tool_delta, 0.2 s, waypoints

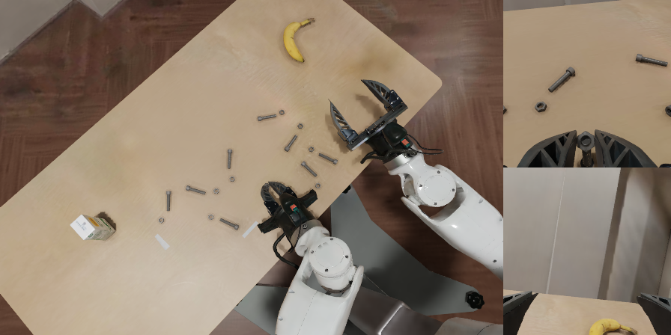R 206 710 323, -62 -11 78, 78 -16 60, 79. L 32 833 143, -44 55 71, 85 0 53, 12. Camera 892, -1 97 23, 100 1 0

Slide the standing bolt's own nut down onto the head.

L499501501501490500494
